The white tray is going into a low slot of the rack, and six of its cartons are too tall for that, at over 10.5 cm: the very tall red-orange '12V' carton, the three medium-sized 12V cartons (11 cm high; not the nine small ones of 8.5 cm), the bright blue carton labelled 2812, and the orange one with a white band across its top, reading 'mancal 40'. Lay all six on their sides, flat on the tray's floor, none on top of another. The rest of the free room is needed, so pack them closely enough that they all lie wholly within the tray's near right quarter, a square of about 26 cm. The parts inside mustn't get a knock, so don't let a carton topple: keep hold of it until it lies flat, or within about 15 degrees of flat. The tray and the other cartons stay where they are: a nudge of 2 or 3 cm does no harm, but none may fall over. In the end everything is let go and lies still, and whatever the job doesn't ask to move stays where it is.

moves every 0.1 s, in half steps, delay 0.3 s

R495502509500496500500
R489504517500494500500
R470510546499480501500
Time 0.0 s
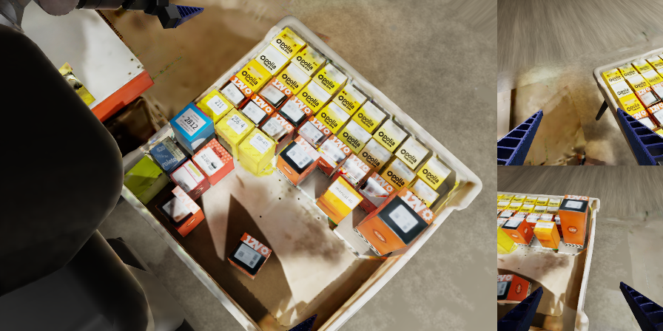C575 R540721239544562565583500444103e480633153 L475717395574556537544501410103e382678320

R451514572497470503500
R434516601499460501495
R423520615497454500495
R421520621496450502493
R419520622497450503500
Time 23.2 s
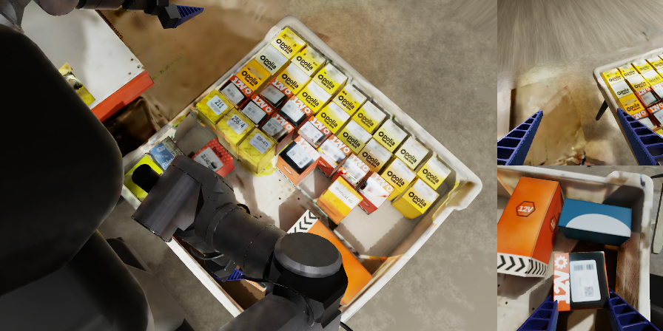C575 R505756268548582470446500416054e518660253 L475717395574556537544501410103e382678320

R506440500509478514490
R510428498510462524490
R507424498513452532490
R510434496512448536490
R507446496509446537490
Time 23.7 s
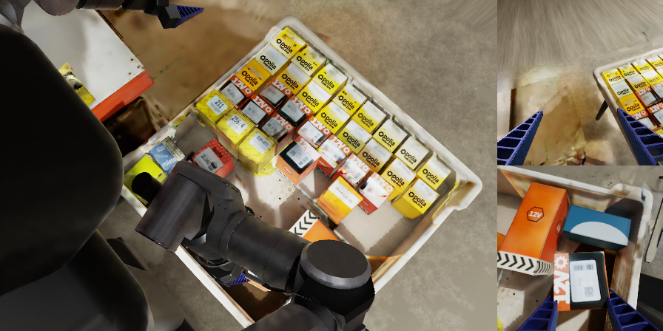C575 R506745268543588480460499408054e528652247 L475717395574556537544501410103e382678320

R510462493505446538490
R510472493502448538490
R514488494498450537490e522450430
R515500495494450536490e510470452
R520518497490450537490
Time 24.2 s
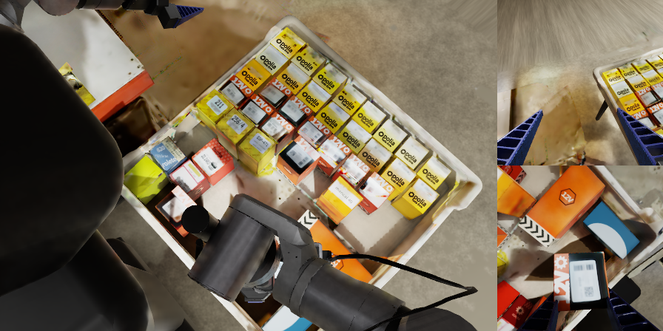C575 R509734265514599501509499400053e544632230 L475717395574556537544501410103e382678320

R524530498488450536490
R523548497484450531490
R521562495481452529490
R517566497483466520490e471572550
R514564497486480512490e470570537
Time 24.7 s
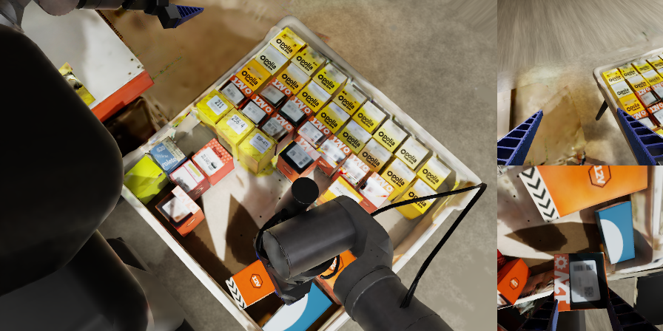C575 R511738263483598489555500416053e545629226 L475717395574556537544501410103e382678320

R504544498493492507490
R501526501
R501510501
R497502503
hold
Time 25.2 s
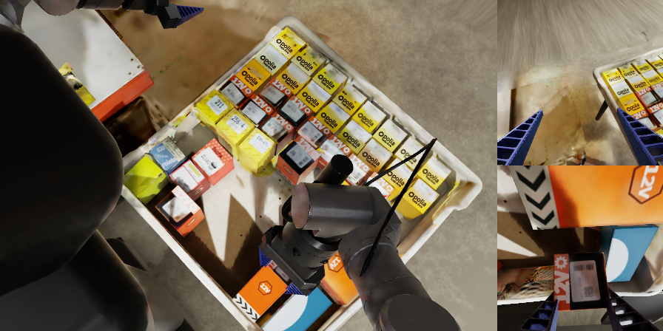C575 R514751262475594476569500428053e540641235 L475717395574556537544501410103e382678320

hold
R499504501
R499508501
R500522503
R504532504
R512536511503500497490
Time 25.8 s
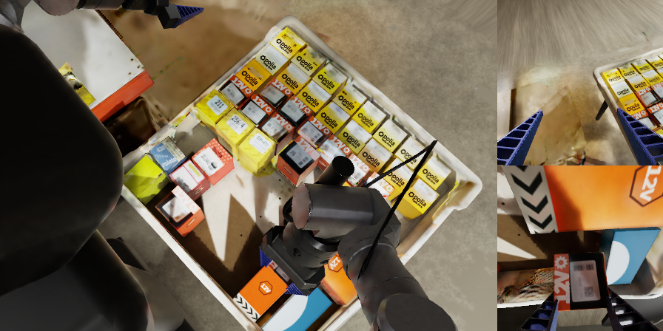C575 R513752262475594476569500428053e539643236 L475717395574556537544501410103e382678320

R517534517504500496490
R514538514506500494490
R506544508507500493490
R491544492506500494490
R481544479504500496490
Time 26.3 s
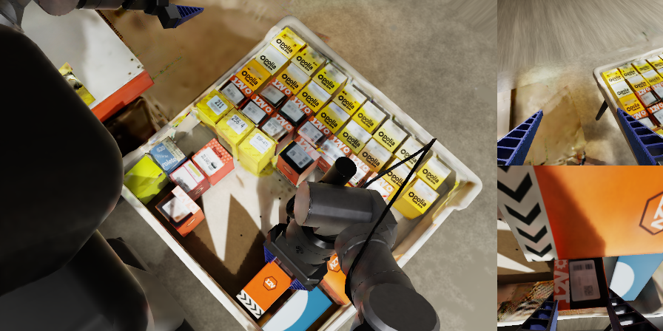C575 R517760266479595479570500428054e536647238 L475717395574556537544501410103e382678320

R483530481
R484516488
R491506497501500499514
R496504499501500499509e497508492
R494502497500500500507e497508492
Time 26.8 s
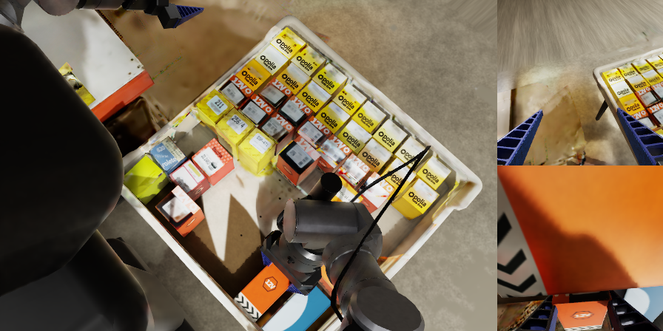C575 R515769264482597483570500428055e534651237 L475717395574556537544501410103e382678320

hold
hold
hold
R501492499
R500482500
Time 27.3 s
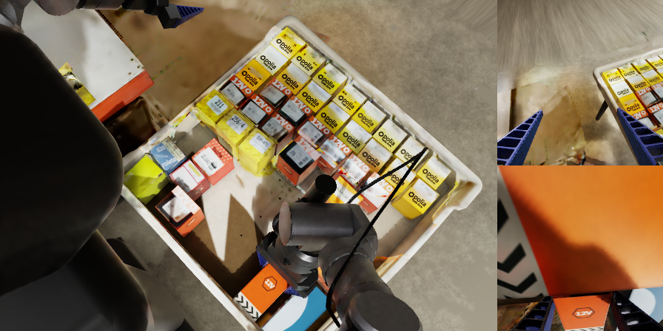C575 R515769264483597483570500428064e535651236 L475717395574556537544501410103e382678320

R497456503501496499507
R493436507503492497507
R478436517511474491507
R465446525519460485500
R443462531529446484500e507490493
R437476537535438484500e497512489
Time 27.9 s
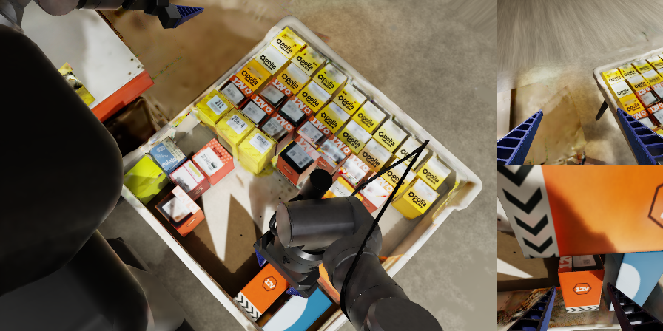C575 R514758265488598485575499433071e538646234 L475717395574556537544501410103e382678320

R424482536538436489500
R427482536539436491500
R427484533540436496500
R429484534540436499500e492534445
R433486533540438505500e493530429
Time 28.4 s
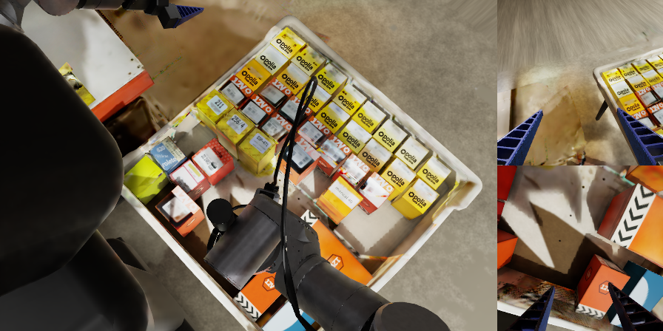C575 R501751275504599516598499481072e539644231 L475717395574556537544501410103e382678320

R430486533540442510500
R436484535539440515500
R436486533536438518500
R455488532531446516500e504494487
R461490526526454516500e501496501
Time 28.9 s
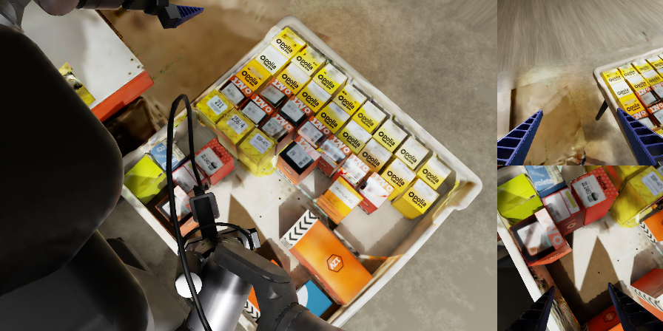C575 R482747285478585547592501540072e539648222 L475717395574556537544501410103e382678320

R479494522517474511500
R490500513509486505500
R496500504503494503500
R502500504
hold
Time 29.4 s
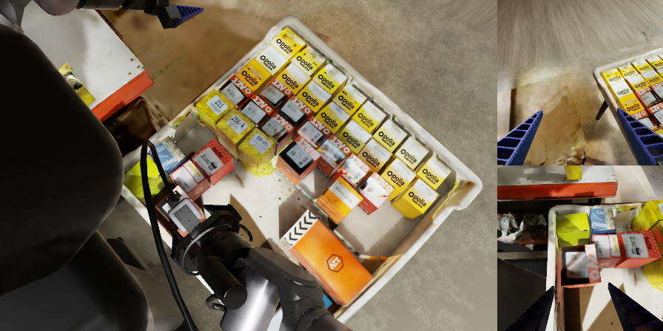C575 R473745290451571551573500569072e540646221 L475717395574556537544501410103e382678320

hold
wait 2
R496508504
R493516507
R489528512
R485538516
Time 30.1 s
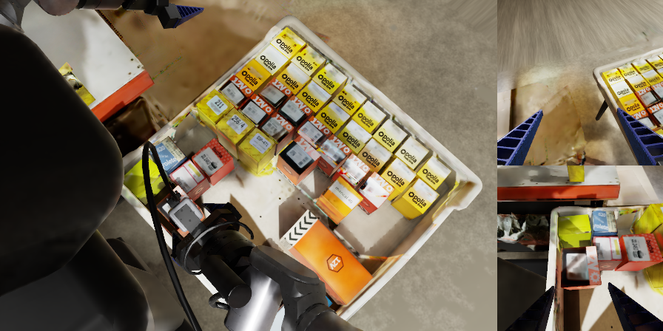C575 R473745291451571551572500569072e539647223 L475717395574556537544501410103e382678320

R485538516
R489534514
R493524510
R497514506
R499506504501498499460
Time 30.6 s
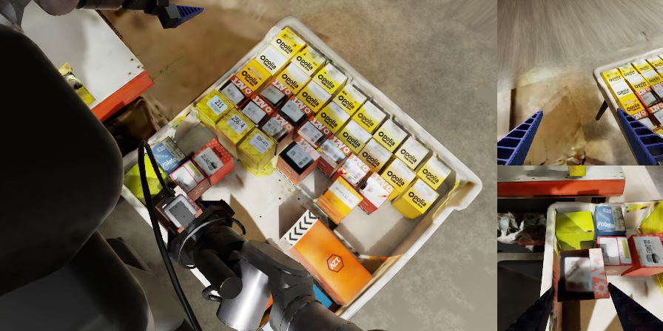C575 R469753294451571551572501569072e536652226 L475717395574556537544501410103e382678320

R500502503501498499460
R499500501500500500460
R500500500500500500460e497506492
R500500500500500500460e497506492
R500500500500502500460
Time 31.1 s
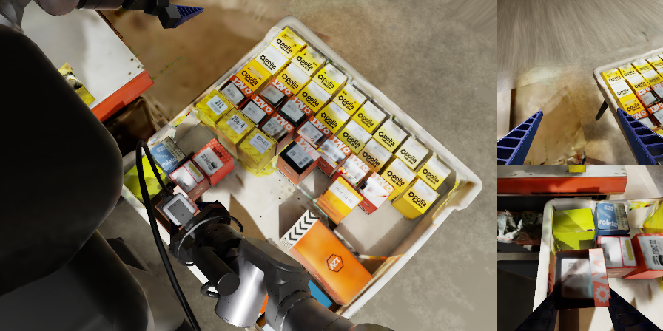C575 R469755295451571551572500570055e534654227 L475717395574556537544501410103e382678320

hold
R500492500
R500484500
R499452501
R496422502
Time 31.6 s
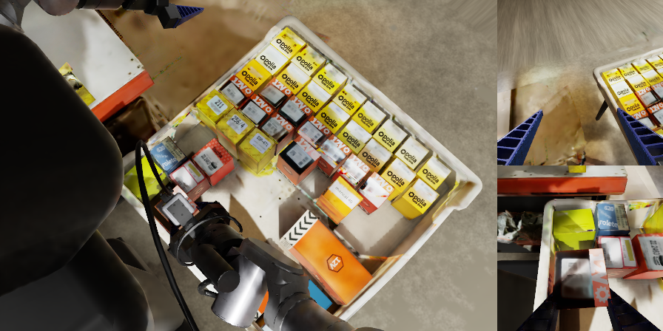C575 R469755294451571551572500569054e535653225 L475717395574556537544501410103e382678320

R494394503
R492380503
R492378503
R493384502500500500490e522444477
R504416496494512494490e509478467
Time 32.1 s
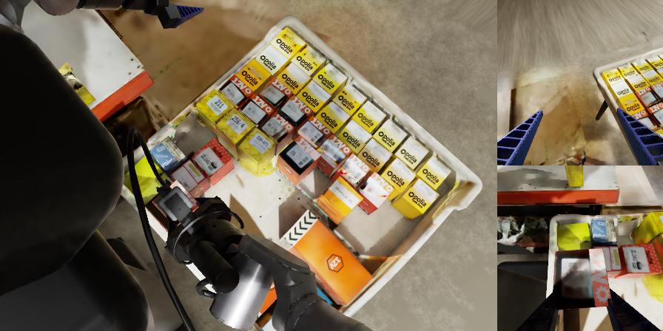C575 R470736294452572551573500568054e540645223 L475717395574556537544501410103e382678320

R511442491488524492490
R519484480477538486490
R528510477471546484490
R526524473467550488490
R511514483480526495490
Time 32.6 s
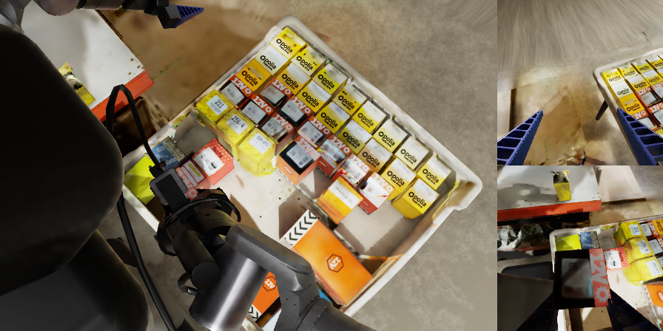C575 R475720293469580552586499552054e543638221 L475717395574556537544501410103e382678320

R496504490493502499490
R494502492496496499490
R494500492497494500490
R491500492496494502490e497506492
R494500492496494502490e497508492
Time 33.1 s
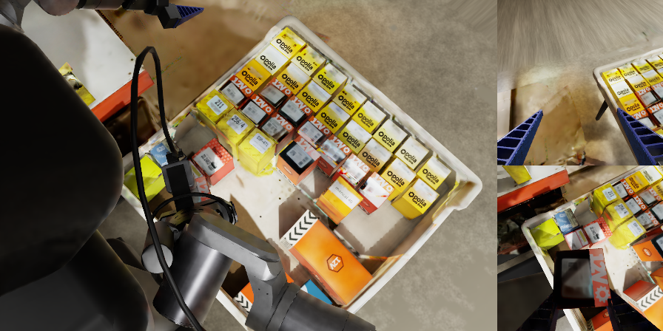C575 R479723291486588546596499529054e540645225 L475717395574556537544501410103e382678320

R494500494
R497500497
hold
hold
hold
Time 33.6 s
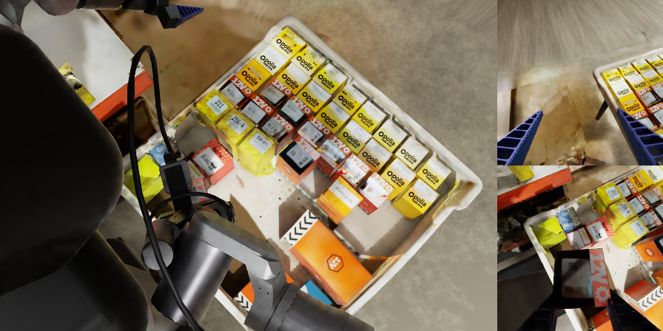C575 R478723290485588545595500532054e540646225 L475717395574556537544501410103e382678320

hold
R504502498499504499490
R510504498494508497490
R521510498483520495490
R538514501473530494490
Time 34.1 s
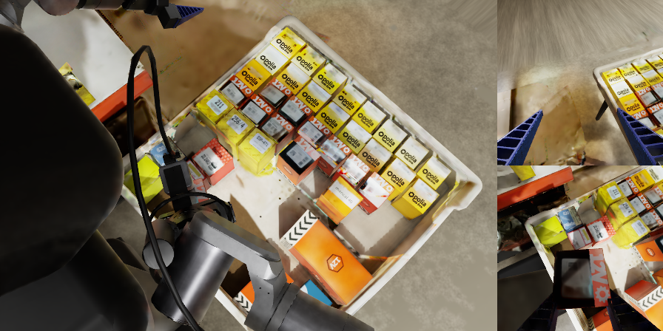C575 R479723290485588544595500531054e539646226 L475717395574556537544501410103e382678320

R551516502467538494490
R561518500462546494490
R556524496462550499490
R551528493465552502490
R542534482466556504490
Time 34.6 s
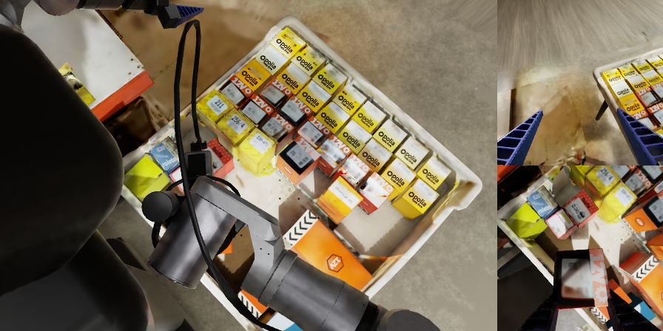C575 R488727287498598521600501503054e537647234 L475717395574556537544501410103e382678320

R532538478469558506490e482528499
R526542473472558512490e484532485
R523542470473558513490
R521550473479552513490
R515558476482544513490
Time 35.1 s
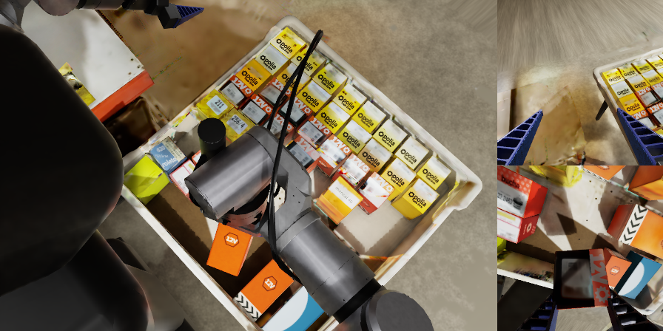C575 R498735282495600493589501454055e534651238 L475717395574556537544501410103e382678320

R505562480489526509490
R498564487496514504490
R494546492497506503490
R497528492
R497510500
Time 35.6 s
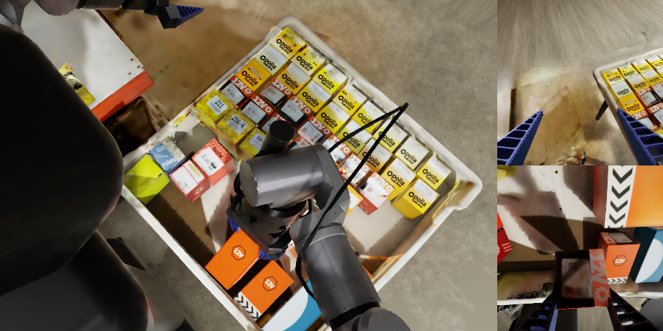C575 R501749278483597484570501429055e531657234 L475717395574556537544501410103e382678320

R497504497
hold
hold
R499504499
R497508497
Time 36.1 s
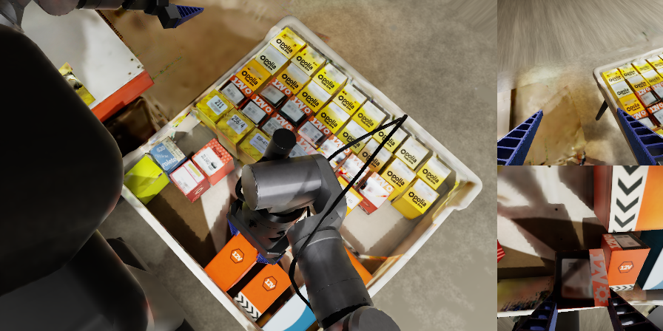C575 R500753277482597483569500428055e529659235 L475717395574556537544501410103e382678320

R502518504
R507526510
R517530517
R525532521
R519536515
R509542505
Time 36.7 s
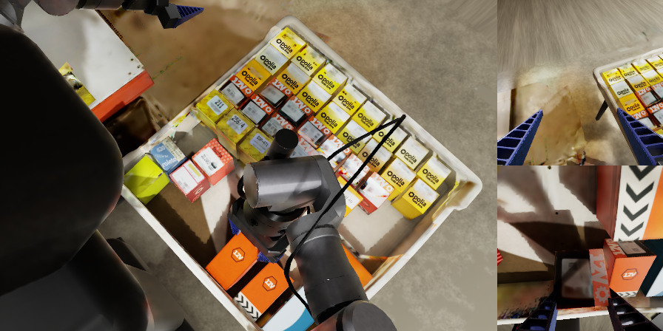C575 R502758278482597483570501429056e527660237 L475717395574556537544501410103e382678320

R491542489
R483542478
R484530479
R491518486
R496508493500500500514
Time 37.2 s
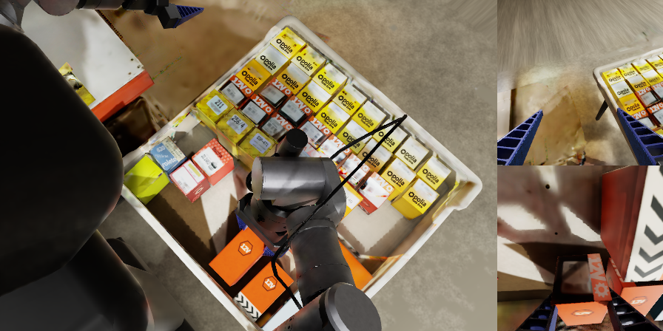C575 R503766280482597484569501428055e523663241 L475717395574556537544501410103e382678320

R498504496500500500509
R498504496500498500507
hold
hold
hold
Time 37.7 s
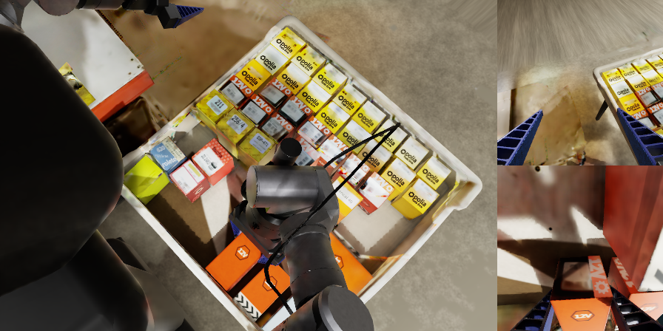C575 R502769278482597484570501428064e521664240 L475717395574556537544501410103e382678320

R500492500
R500484500
R503456506503500497506
R506432511506500494506
R518430542521498481506
R527438564533498468500
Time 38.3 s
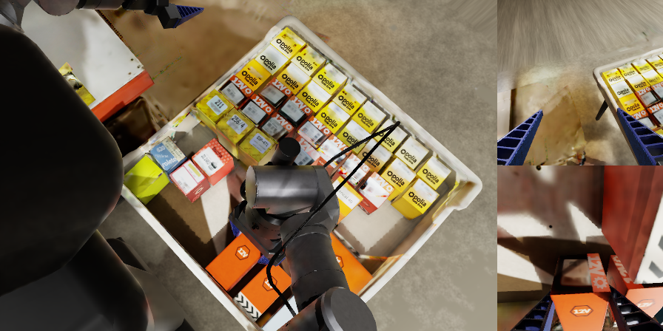C575 R502765278483597484569500428065e524663238 L475717395574556537544501410103e382678320

R533452584543496458500
R538464597550496451500
R538470600553498448495e479526491
R535472597551498449495e464540494
R526478580544498457495
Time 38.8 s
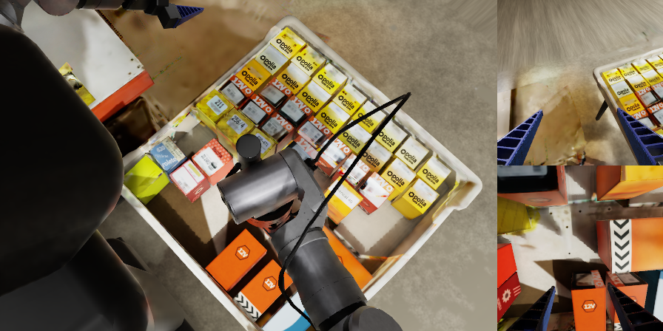C575 R513751296517598514569499427071e528660234 L475717395574556537544501410103e382678320

R527482567537498461500
R519492541522500474500
R509500520510500487500
R504500507504500496500
hold
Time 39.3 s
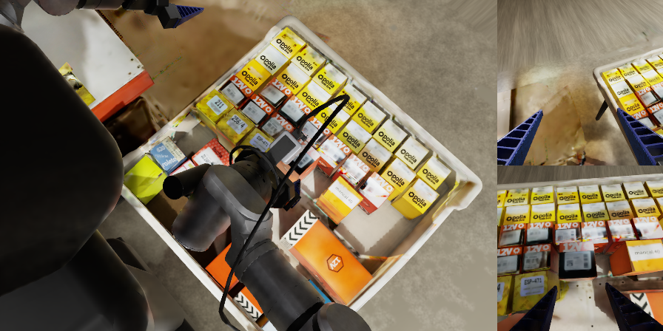C575 R521745316550573548569500428065e522666234 L475717395574556537544501410103e382678320

hold
hold
R503508503
R507518507
R513532512
R516538515
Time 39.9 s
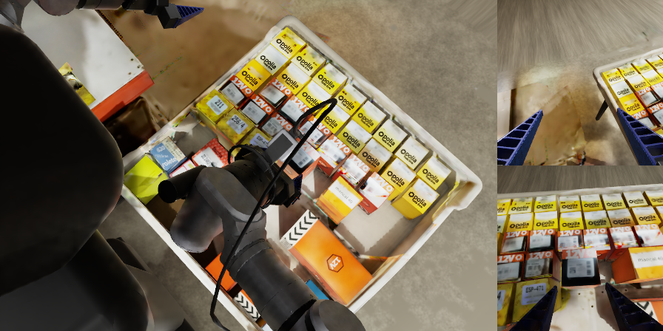C575 R522745317551571549569500428065e520667235 L475717395574556537544501410103e382678320

R516536512
R516532510
R510522507
R506514503
R501508501500500500460
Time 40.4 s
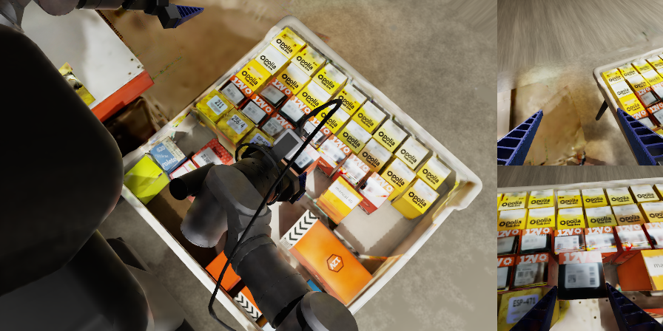C575 R525753321551571549569500428065e518668237 L475717395574556537544501410103e382678320

R500504500500500500460
R500502500500502500460
R500502500500502500460
R500502500500500500460
R500502500500500500460
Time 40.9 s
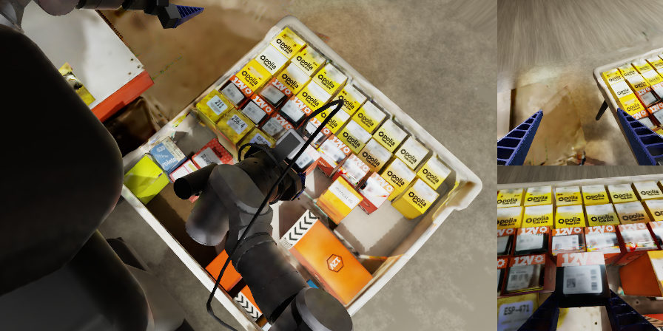C575 R526755321551571549569500428051e517668238 L475717395574556537544501410103e382678320

R500494500
R500484500
R500450500
R502420504
R497394506501500501490
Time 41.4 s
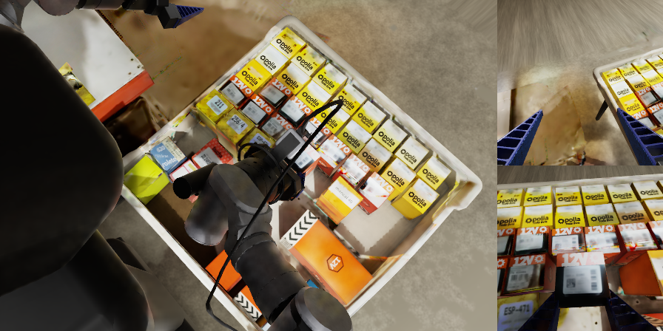C575 R525754320551571549569500428051e518667238 L475717395574556537544501410103e382678320

R492382503499498504490
R470388491489498514490
R450404474479498525490e520478505
R424442455468498536490e504492510
R411474440463502545490
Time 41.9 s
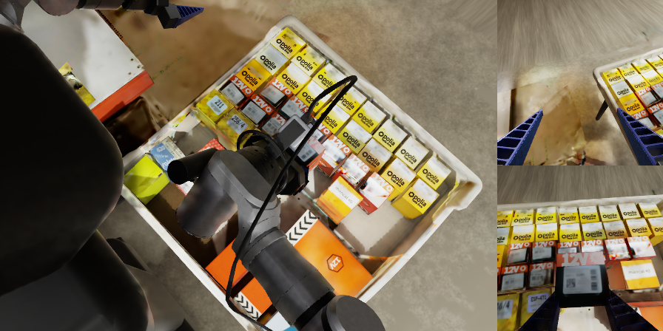C575 R523732317548576544569499427051e525662237 L475717395574556537544501410103e382678320

R405516437459500546490
R412544441460500545490
R424576441461500541490
R431592445465500536490e475518512
R444592455471502528490e475516515
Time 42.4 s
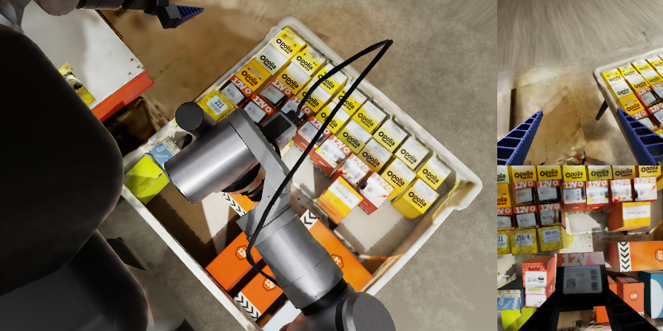C575 R500730302512598512570500429052e525661240 L475717395574556537544501410103e382678320

R457586461475502520490
R473556477485502513490
R485530483492500509490
R494510497
R497502500
